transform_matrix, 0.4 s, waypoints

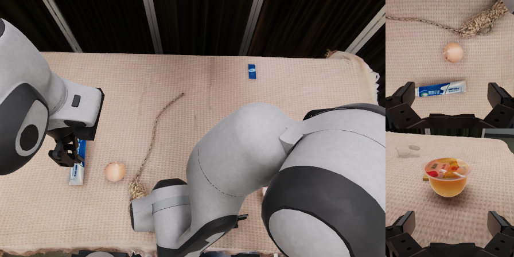R 240 -155 46, 21 -88 -42, -97 -24 0, 85. L 322 243 294, -3 1 -100, -100 1 3, 85. Camera 149 -9 841, 37 2 -93, 6 -100 1
right matrix: 0.100 -0.972 0.214 0.240 -0.403 -0.236 -0.884 -0.155 0.910 0.002 -0.415 0.046; gripper: 0.085
left matrix: -0.015 -0.999 -0.030 0.322 -1.000 0.014 0.010 0.243 -0.010 0.030 -1.000 0.294; gripper: 0.085

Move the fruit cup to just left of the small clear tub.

right matrix: 0.097 -0.972 0.213 0.270 -0.379 -0.234 -0.895 -0.258 0.920 0.007 -0.391 0.029
